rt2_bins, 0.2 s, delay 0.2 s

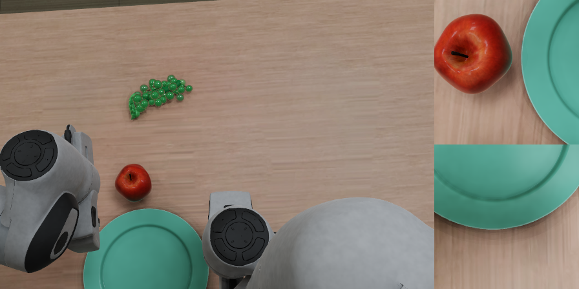R 278 19 104, 1 2 -100, 100 -2 1, 77. L 390 262 113, 2 -1 -100, -99 -11 -2, 77. Camera 208 41 915, 32 -1 -95, -4 -100 0

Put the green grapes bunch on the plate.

0 132 116 130 127 128 128 0 150 120 128 129 128 133 0
